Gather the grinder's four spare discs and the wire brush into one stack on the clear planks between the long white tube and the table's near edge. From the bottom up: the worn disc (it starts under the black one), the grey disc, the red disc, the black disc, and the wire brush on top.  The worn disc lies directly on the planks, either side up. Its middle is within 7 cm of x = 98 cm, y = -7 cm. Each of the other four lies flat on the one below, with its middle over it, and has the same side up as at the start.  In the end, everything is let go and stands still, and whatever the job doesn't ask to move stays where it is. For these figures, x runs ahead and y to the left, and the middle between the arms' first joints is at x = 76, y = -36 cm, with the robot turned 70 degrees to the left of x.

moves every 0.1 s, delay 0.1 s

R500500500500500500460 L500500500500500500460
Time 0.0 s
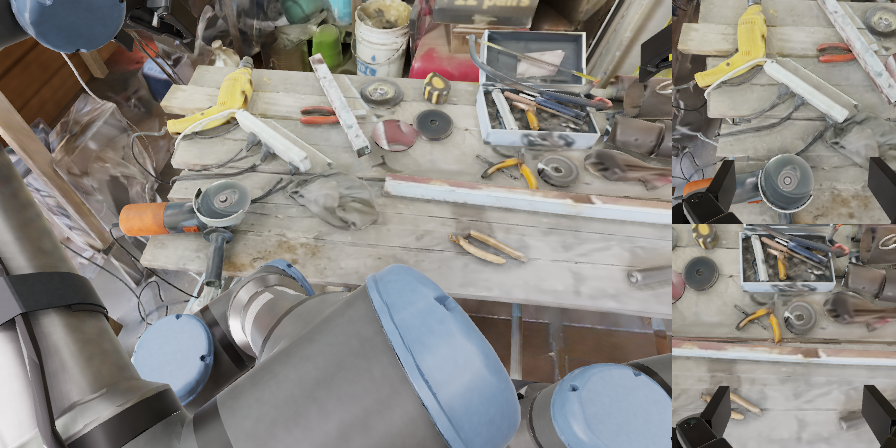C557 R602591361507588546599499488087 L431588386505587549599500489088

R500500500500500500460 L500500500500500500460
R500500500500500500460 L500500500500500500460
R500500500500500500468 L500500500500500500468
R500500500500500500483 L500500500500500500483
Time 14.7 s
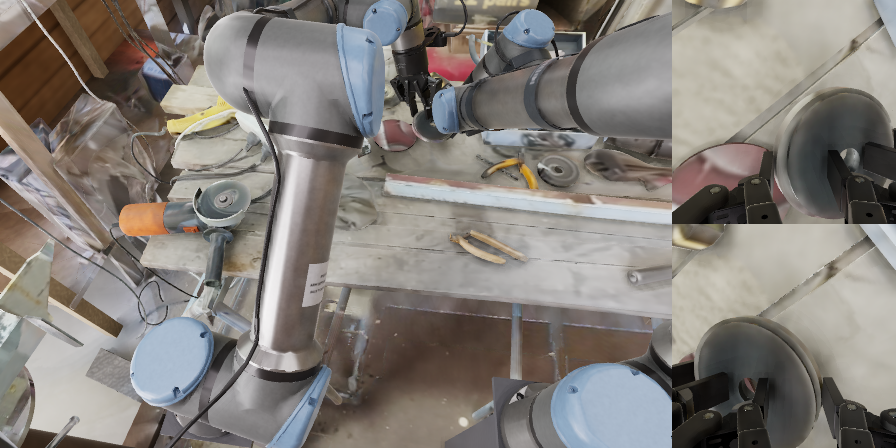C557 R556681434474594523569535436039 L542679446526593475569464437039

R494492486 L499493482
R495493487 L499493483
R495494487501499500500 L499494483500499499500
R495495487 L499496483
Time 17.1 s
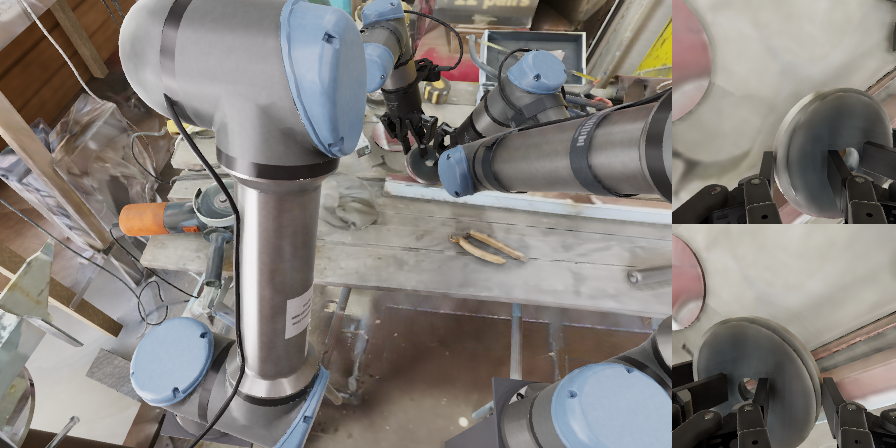C557 R549679401472594522573535441039 L535677412527594478573465441039

R495497486 L499498483
R495497489501498501500 L499498485500499500500
R495497488 L499498485
R495496488 L498497484
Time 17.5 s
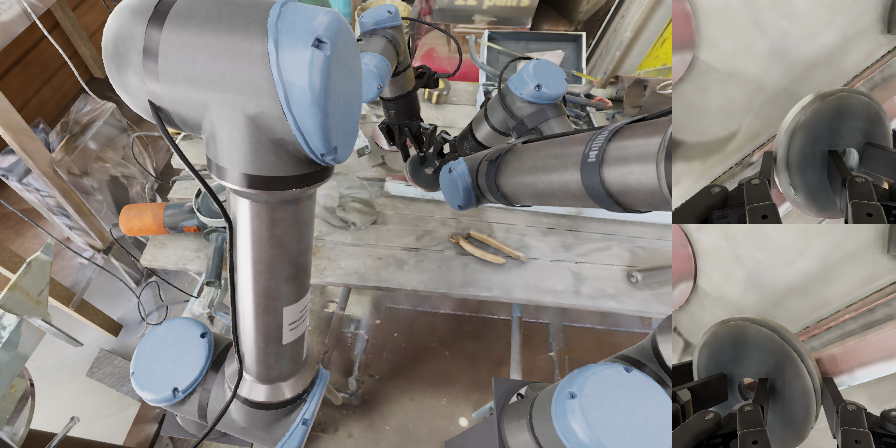C557 R548679395472594521574535442039 L534677407528594478574465443039

R494496486501499500500 L498497482500499499500
R495496486 L498497482
R495497486501498500500 L498498482
R495497486 L498498482500499499500
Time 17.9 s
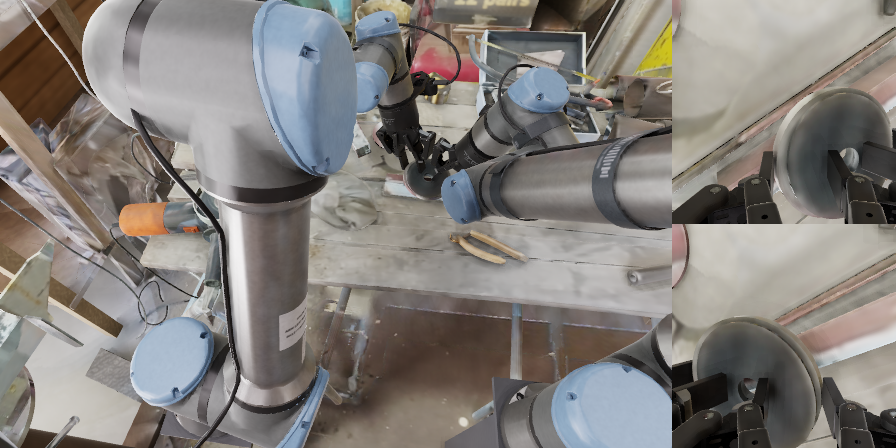C557 R546678390472594521575535443039 L532677401528593478575464444039

R494497486 L498498482
R495497487 L499498484
R495497488500499501500 L499497485500499500500
R495497488 L499498484
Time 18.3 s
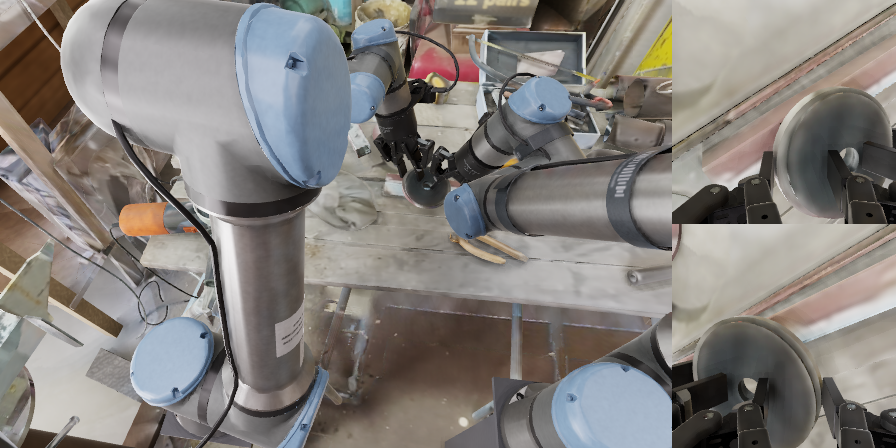C557 R545678384472594521575535444039 L531677395529593479575464444039

R494497486 L498497482
R494497485501499501500 L498498482500499499500
R495496486 L498498482
R495496486501498501500 L498498483
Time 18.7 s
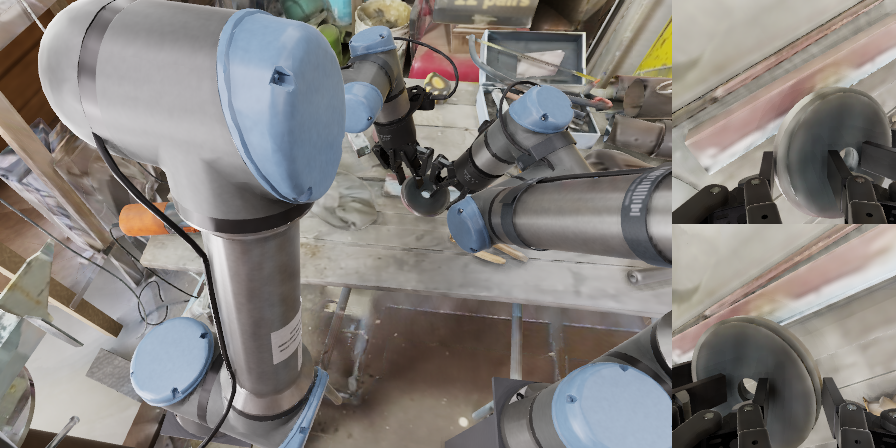C557 R544679379472594520576535445039 L530677390529593479576465445039

R495496486 L498498483500499500500
R495497488 L499498485
R495498488 L499498484
R495497488501499500500 L498498484500499499500
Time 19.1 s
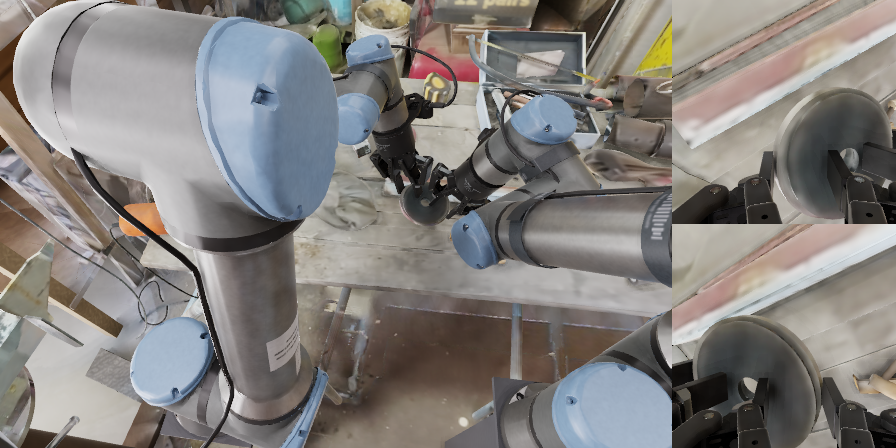C557 R543678374471594520576535446039 L529677384529594479577465446039

R494497486 L497498482
R494496486 L498498483
R494497486501499501500 L498498483500499500500
R495497486 L498498483
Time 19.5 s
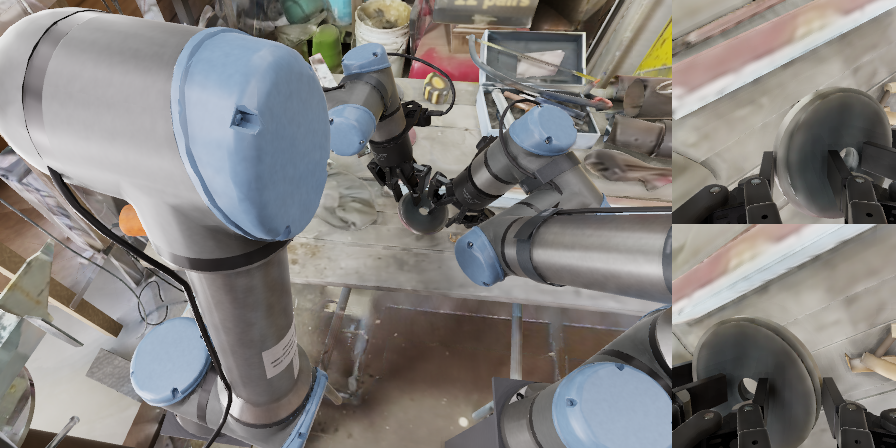C557 R542678368471594520577535447039 L527677379529593480577464447039

R495497486501498501500 L498498482500498500500
R495497488 L498498484
R495499488 L498500485
R495501487 L499502485
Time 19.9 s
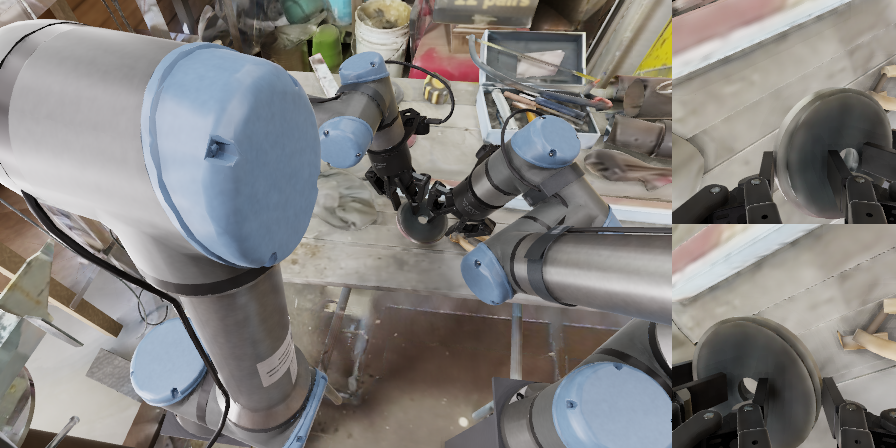C557 R541678363471594519578535448039 L526677373529594480578465449039

R495503486 L499504483
R495502488 L499503485
R496505490 L499506487
R496507491 L499508489
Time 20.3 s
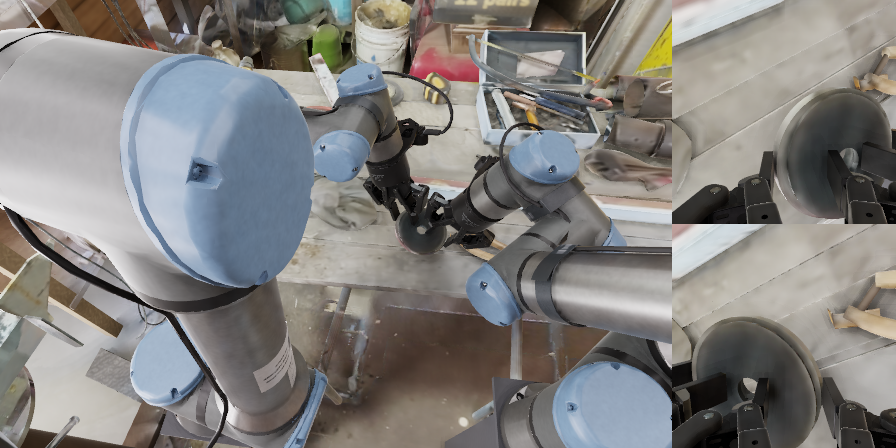C557 R539680358471594519578535448039 L525679368529594480578465449039

R496511491 L499511488
R496510492 L499511489
R497511495 L500512491
R497511497 L501513494
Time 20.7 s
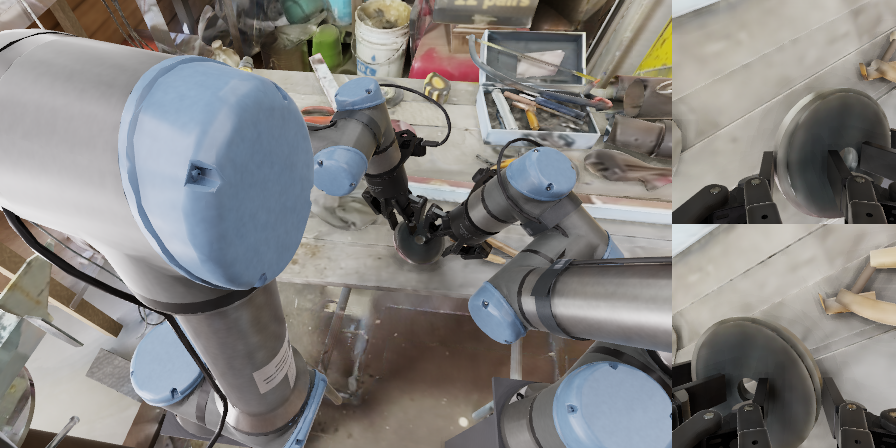C557 R539684354471594520578535448039 L524682365529594481578465449039

R498511499 L501513496
R497510499 L501511496
R497508499 L501510496
R497505499 L501507496
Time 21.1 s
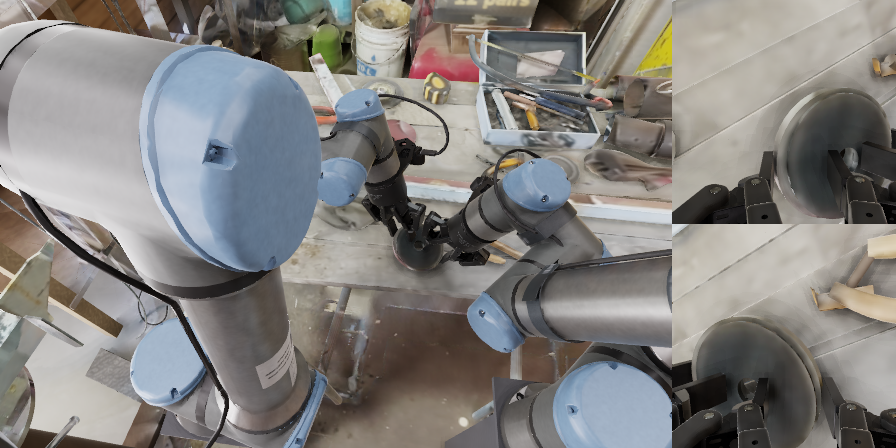C557 R539689353471594520578535448039 L524687363529594481578465449039

R498503501 L501505498
R498502502 L501503498
R499502502 L501503499
L501502498
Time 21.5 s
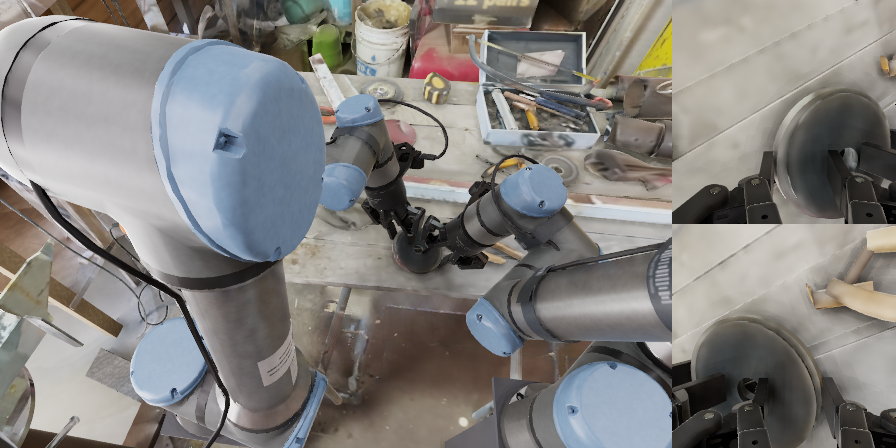C557 R538691353471594519578535448039 L524689363529594481578465449039

R499499501 L500501499
R500499500 L499500500
R502497499 L497499501
R503496498 L496497502
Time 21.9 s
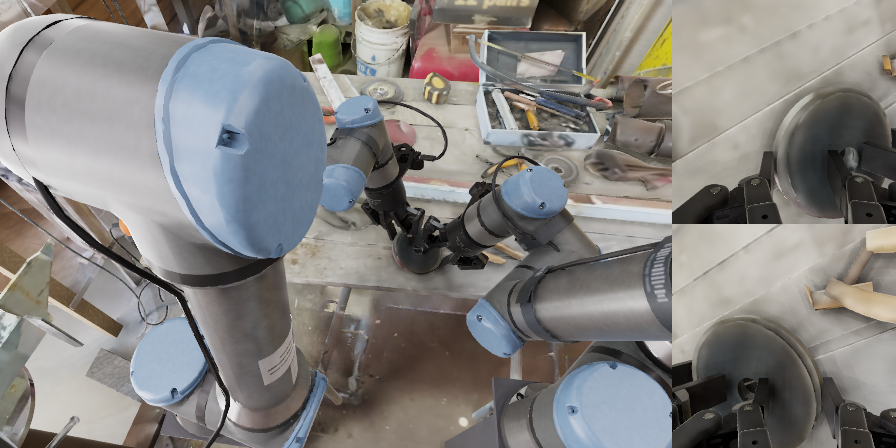C557 R539691353471593520578536448039 L524690363529594480578465449039

R505488497 L494488503
R506481496 L494480504
R504483498 L496482504
R501491500 L498492503
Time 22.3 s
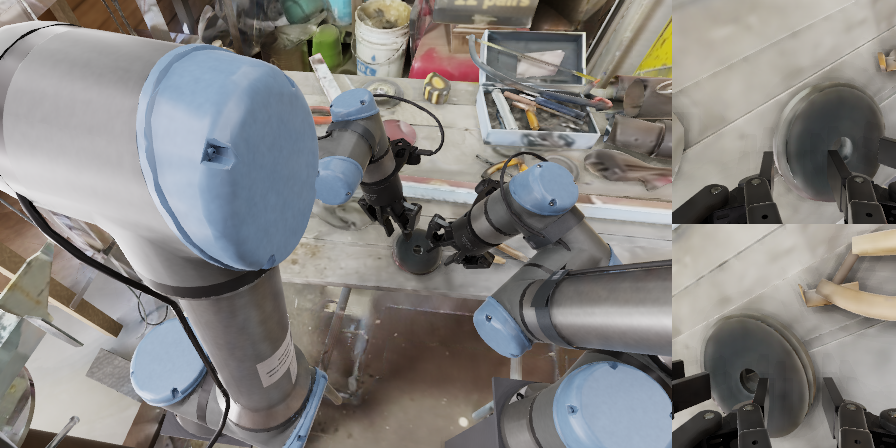C557 R540687351471593520578536448039 L522686364529593480578464449039

L499498502
L499499502
L500499501
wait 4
R500500499499500500494 L500500500501500500494
R501501498499499499494 L499501499501500501494
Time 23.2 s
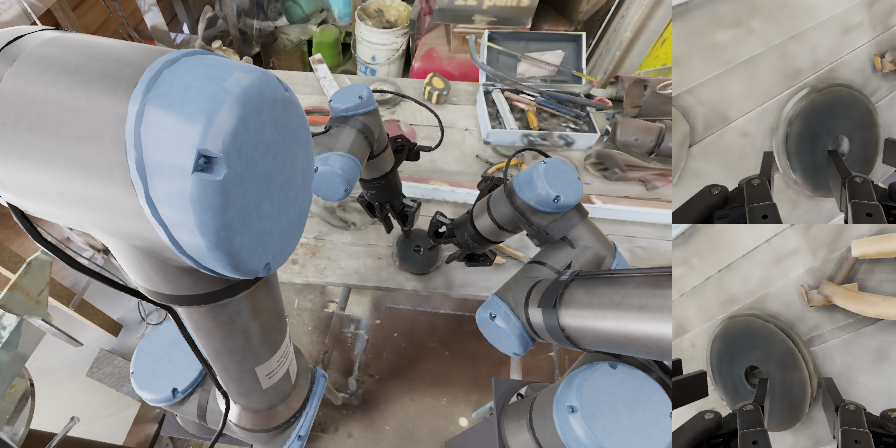C557 R540685352470593520578536448039 L522685364530593480578464449039

R501500498499499498494 L499501498501500501494
R501500499499499498494 L499502498501499502494
R500500499499500498494 L499502498501499502494
R500501499499500499494 L499502498501499502495
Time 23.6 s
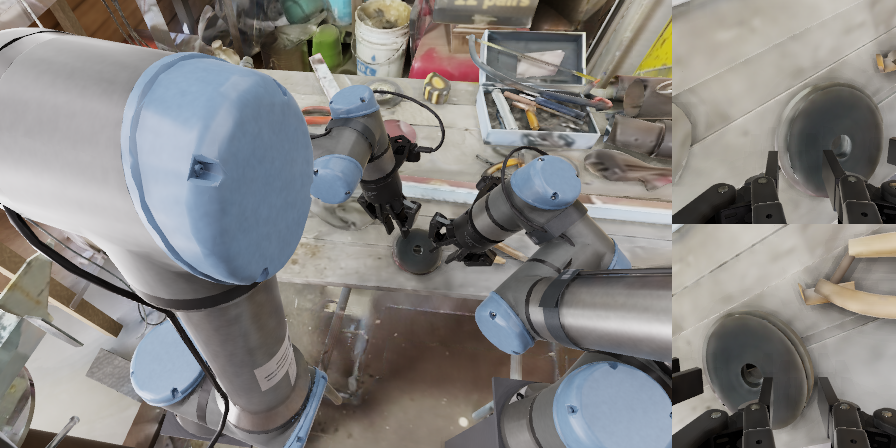C557 R541685351472594518579534449030 L521685364528594482579466449030

R501501498499499499494 L499502498500500501494
R501500498499499498494 L499502497501499501494
R501500498499499498494 L499502497501500501494
L499502498
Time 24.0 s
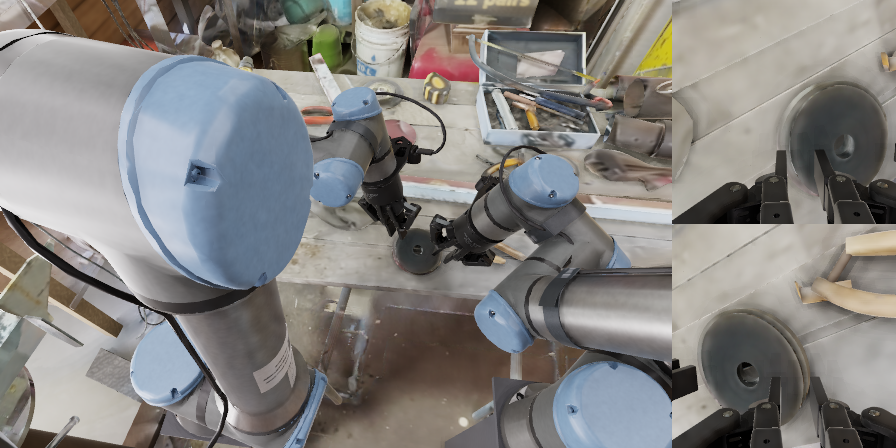C557 R541686350473595517580532449021 L521685364527595483580468449021

hold
hold
hold
R499502500 L501502499
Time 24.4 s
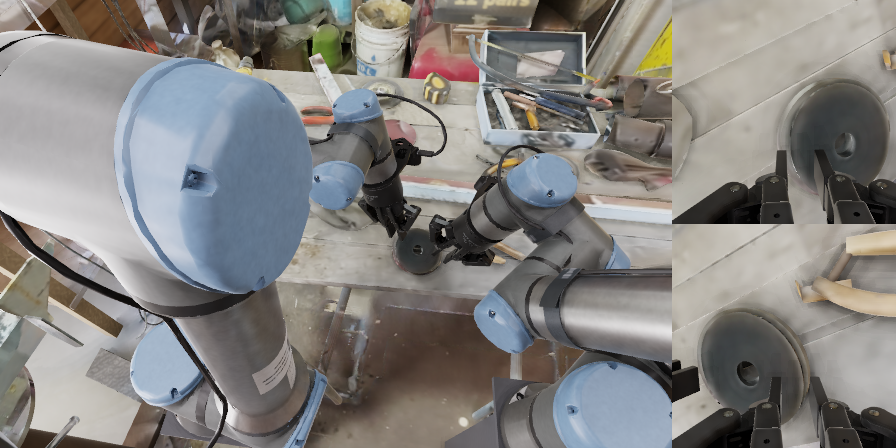C557 R541686350474595517580531449021 L521686363526595484580469448021

R499503501 L502503499
R498504501 L502504499
R499504501 L502504498
R499504500 L501504498
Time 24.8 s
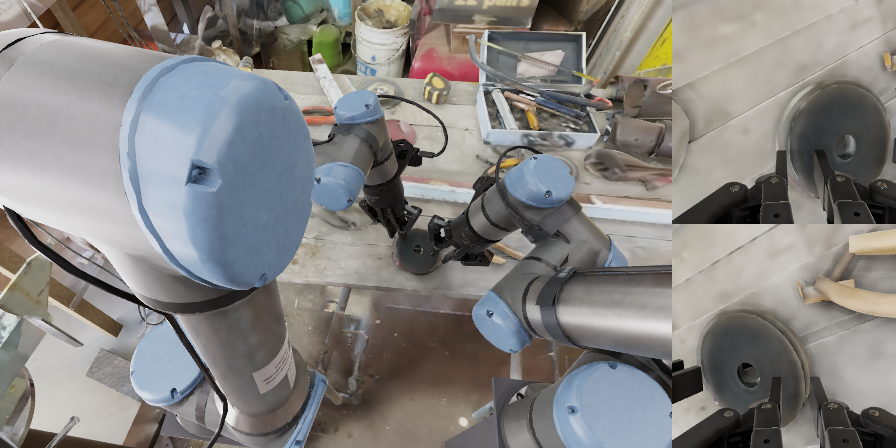C557 R541686351474595517580531449021 L521686363526595484580469448021

R499504500 L501504498
R499503500 L501503499
R499503500 L501503499
R499503500 L501503498
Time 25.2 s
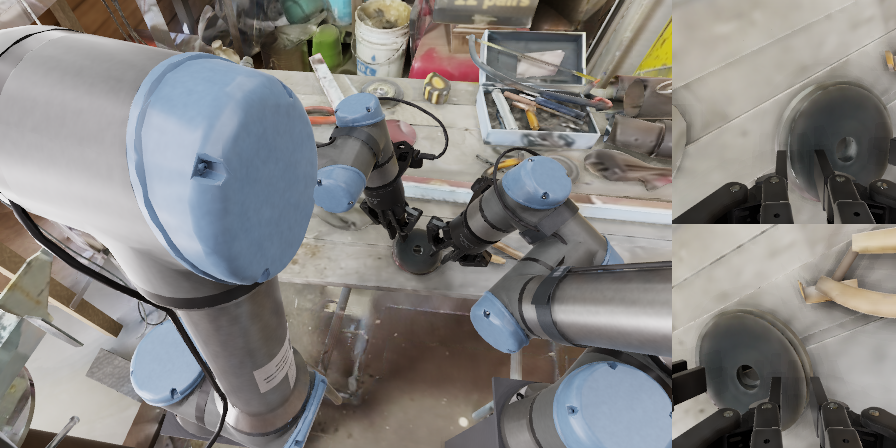C557 R540688351474595517580531449021 L522687363526595484580469448021

R499503500 L501503498
R499503500 L502503498
R499502500 L501502499
R499503500 L501502499
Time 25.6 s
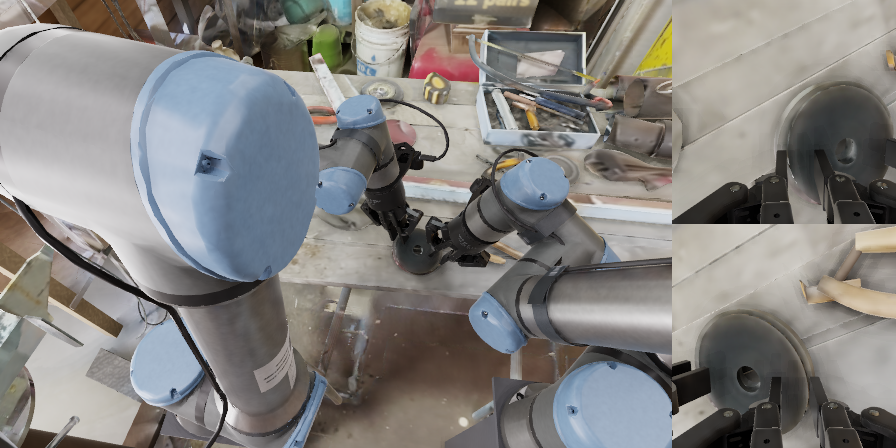C557 R540688351474595517580531449021 L522688363526595484580469448021

R500503500 L501502499
R500503500 L501503499
R500503499 L500503499
R500503499 L500503499
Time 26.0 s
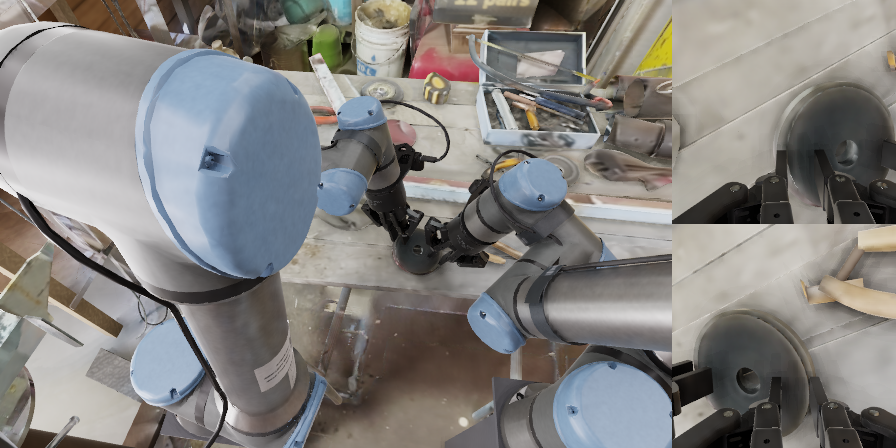C557 R539689351474595517580531449021 L523689363526595484580469448021

R500502499 L500502499
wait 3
R500501500 L501501499
R499501500 L502500499
R499501501 L502500498
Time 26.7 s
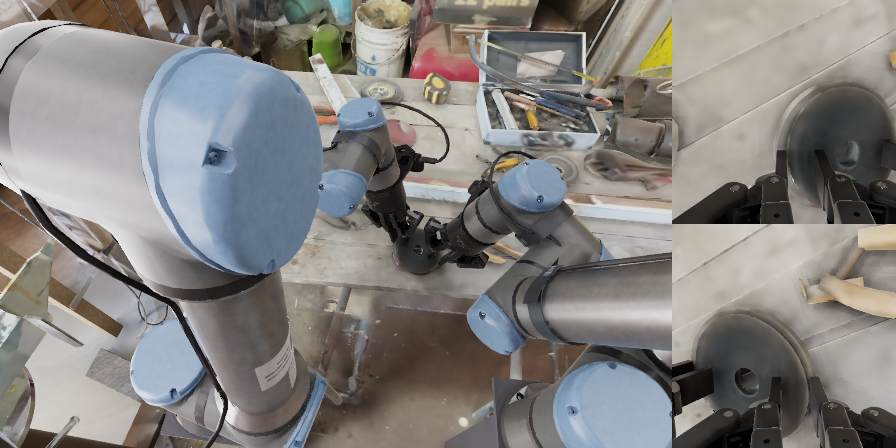C557 R539690351474595517580531449021 L523689362526595484580469448021

R498500501 L502500499
R498500502 L501500499
R498499502 L502499499
R498499502 L502499499
R498498502 L502499499
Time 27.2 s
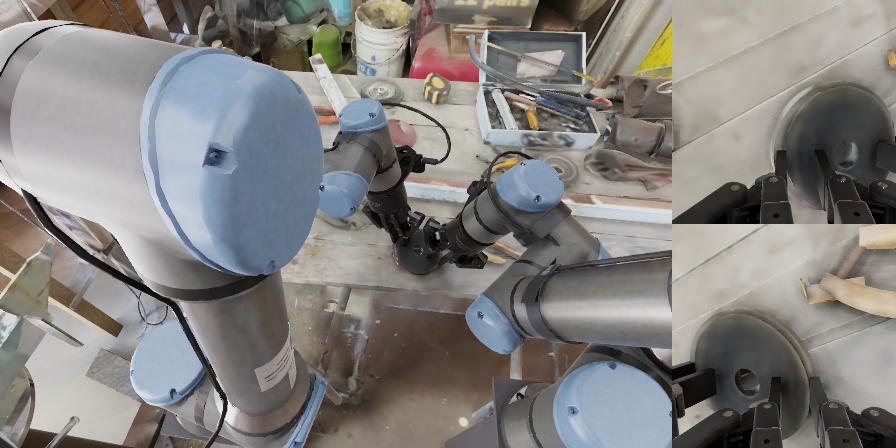C557 R539690351474595516580531449021 L523689362526595484580469449021

R498498502 L502498499
R498497502 L502498499
R497497502 L502498499
R497496502 L502498499
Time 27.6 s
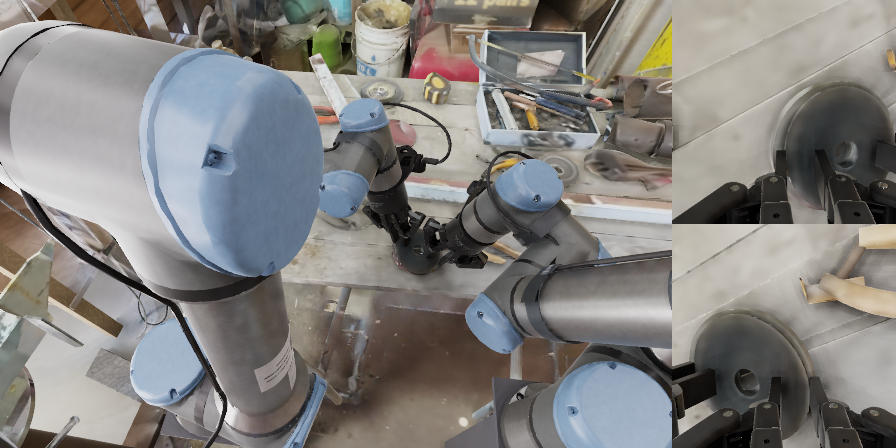C557 R539690351474595516580530449021 L523689362526595484580469449021

R497495502 L502496499
R497494502 L502494499
R497491502 L502491499
R497488502 L501489499
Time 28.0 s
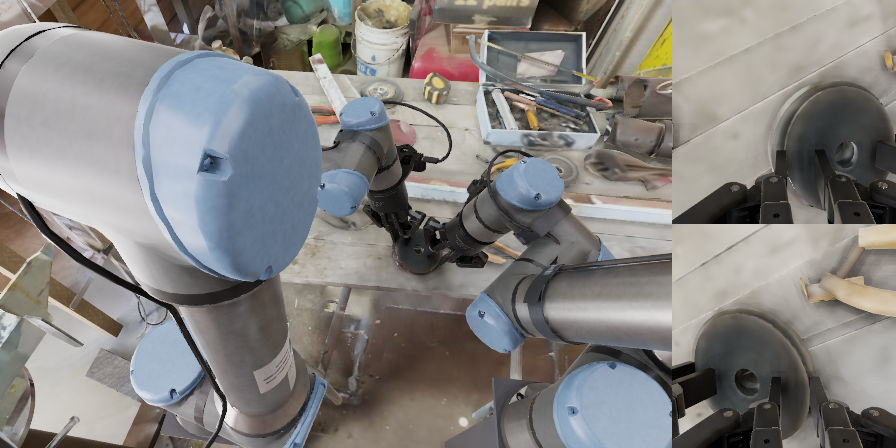C557 R539689351475595516580530449021 L523688362526595484580469449021

R498490503 L502491499
R497494503 L501496499
R497497503 L502499499
R497497502 L502499499
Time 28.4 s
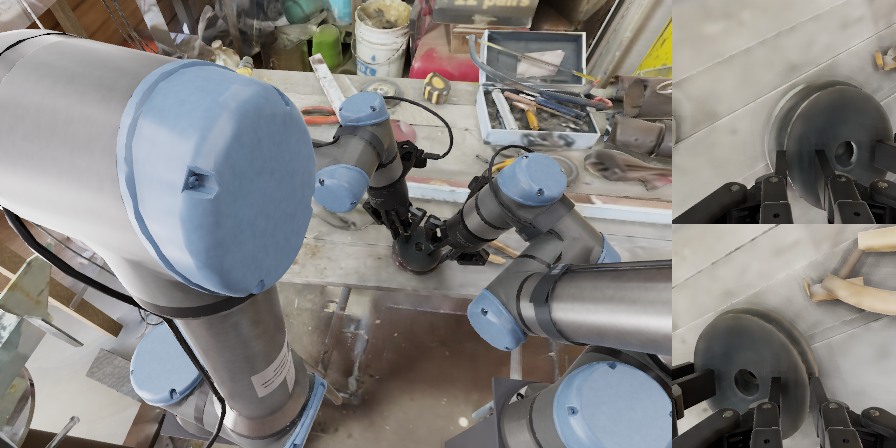C557 R539687351475595516580530449021 L523686362526595484580469449021

R497497502 L501499499
R497497502
R497498502 L501499499
R498498502 L502499499
R494498502 L497499499
R490497502 L493499498
R485498501 L488499498
R483498501 L486499498
R481498501 L484500498
R483498501 L486500498
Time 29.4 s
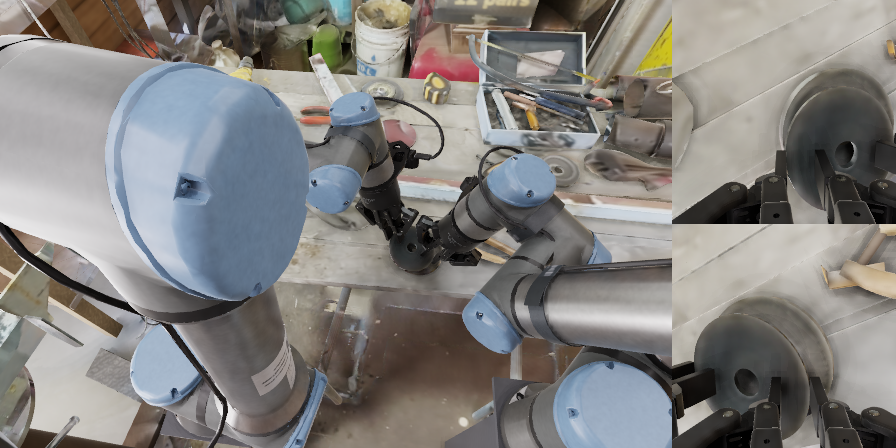C557 R535687351474595516580530449021 L519686362526595484580469449021

R483498501 L486500498
R482498501 L486499498
R481498501 L484499498
R481498501 L484499498
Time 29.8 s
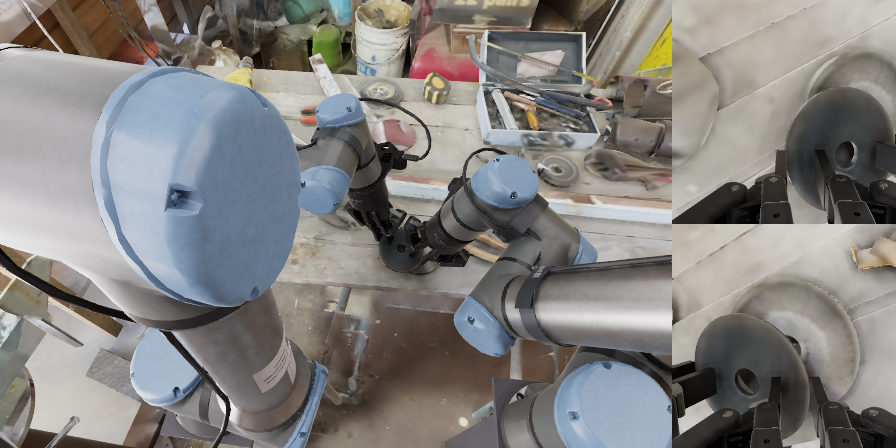C557 R529687351474595516580530449021 L513686362526595484580469449021

R481498501 L484499498
R484498502 L487499498
R484498501 L487500498
R484498501 L486500498
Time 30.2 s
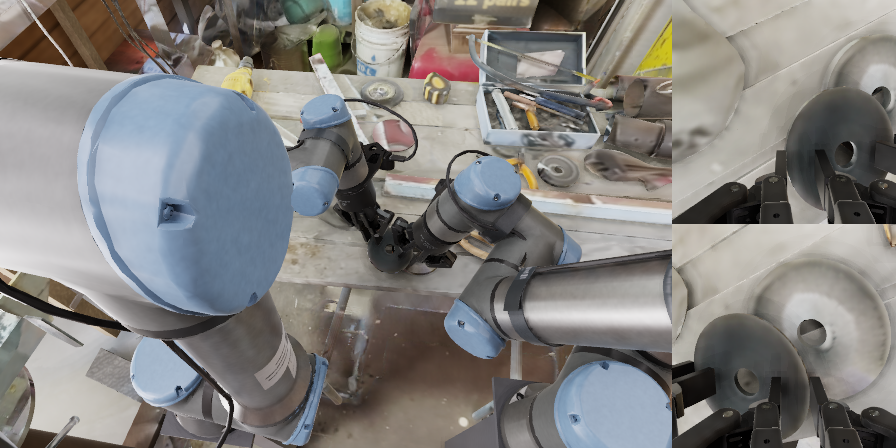C557 R524687350474595516580530449021 L508686361526595484580469448021

R481498501 L484500498
R481498501 L484499498
R481498501 L484499498
R484498501 L487499498
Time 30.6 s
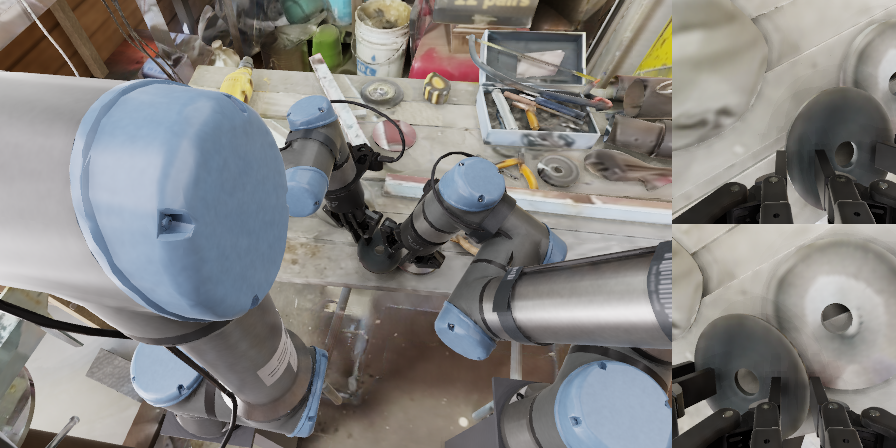C557 R518687350474595516580530449021 L502686361526595484580469448021

R484499501 L487501498
R484501501 L487502498
R481501501 L484503498
R482501501 L485502498
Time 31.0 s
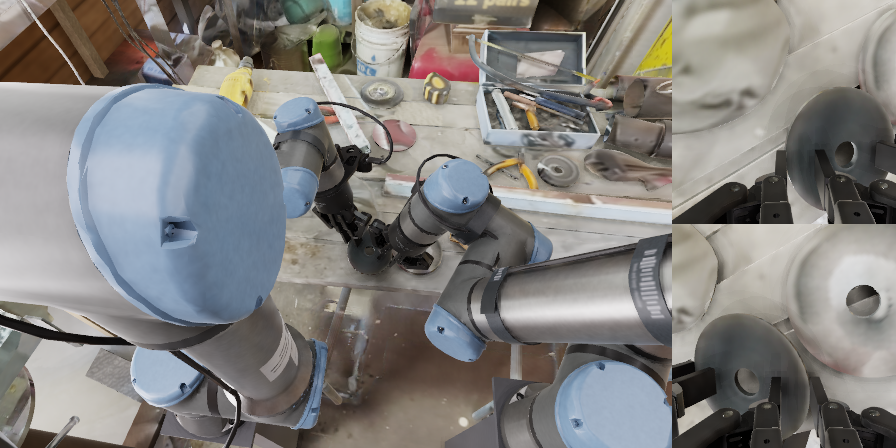C557 R513687350474595516580530449021 L497686361526595484580469448021

R481501501 L484503498
R487500501 L490502498
R488503501 L491505498
R489507501 L492508498
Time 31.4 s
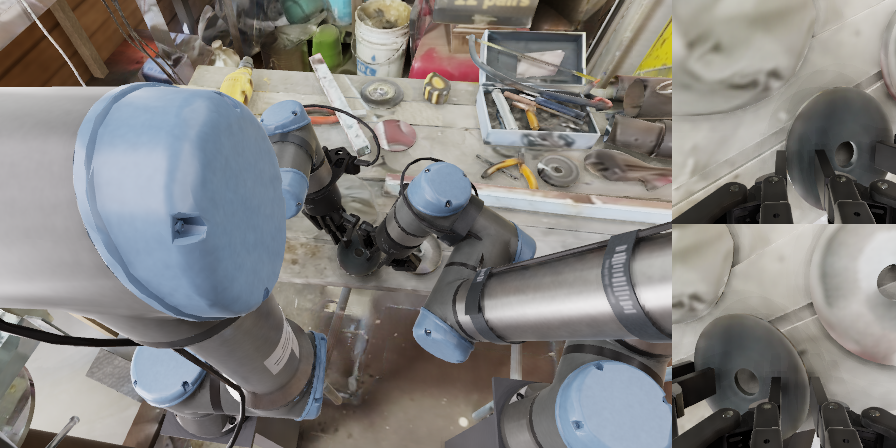C557 R508688350474595516580530449021 L492687361526595484580469448021

R488508501 L491509498
R493505501 L496507498
R496502502 L499505499
R498502502 L500504499
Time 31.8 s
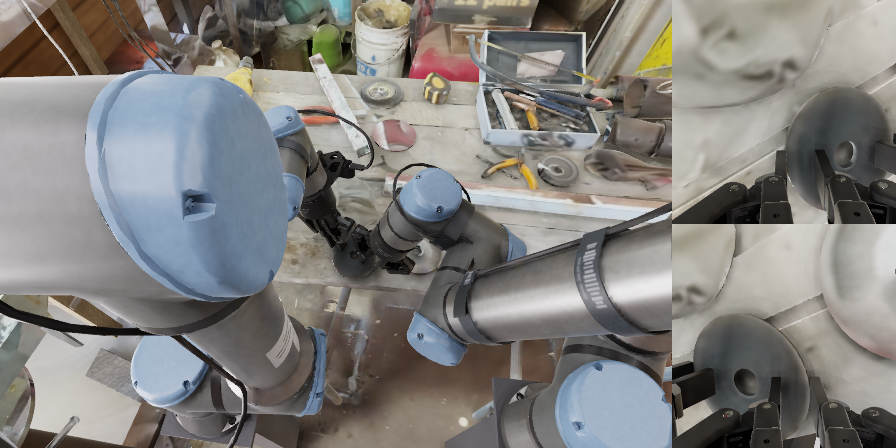C557 R505691349474595516580530449021 L489690360526595484580469448021

R498502501 L500503498
R500500501 L500502499
R501500500 L499501499
R502498499 L497499501
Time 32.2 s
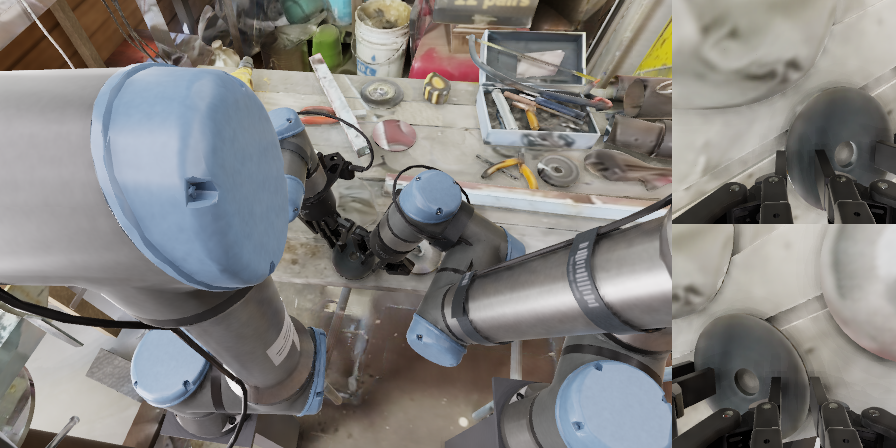C557 R505692349474595516580531449021 L489691360526595484580469448021

R503497498 L496497502
R504490497 L495491504
R505485497 L495484504
R506473496500500500540 L493473506
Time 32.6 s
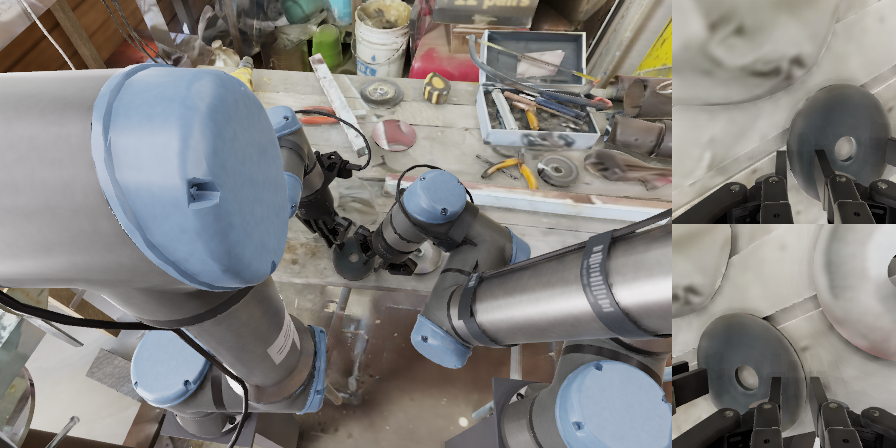C557 R507690349474595517580531449021 L488689361526595483580469449021

R508466496500500500540 L491465506
R505453497500500500540 L493453505
R502446499500500500540 L497445503
R499449501500500501540 L500449502
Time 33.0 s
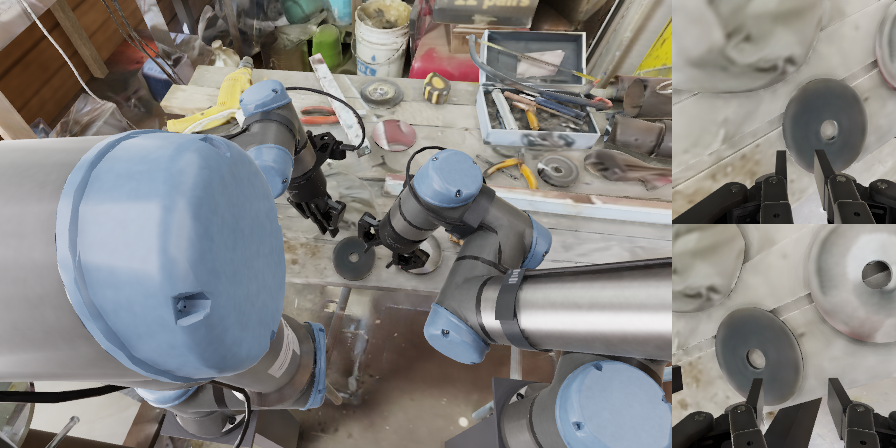C557 R509677347474595516580530449053 L486676362526595483580469449021

R499458501500500501528 L500458501
R500478500500500500516 L499478500
R500489500 L499489501
hold
